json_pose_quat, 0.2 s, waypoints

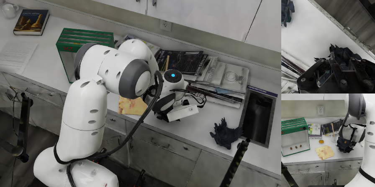R 555 -110 128, 17 -8 -98, -67 72 -18, 30. Camera -135 -285 1227, 52 28 -80, 47 -88 0
{"arm": {"position": [0.555, -0.110, 0.128], "rotation": [0.066, -0.368, 0.925, -0.069], "gripper": 0.030}}

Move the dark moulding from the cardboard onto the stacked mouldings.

{"arm": {"position": [0.561, -0.115, 0.129], "rotation": [0.070, -0.366, 0.926, -0.069], "gripper": 0.000}}
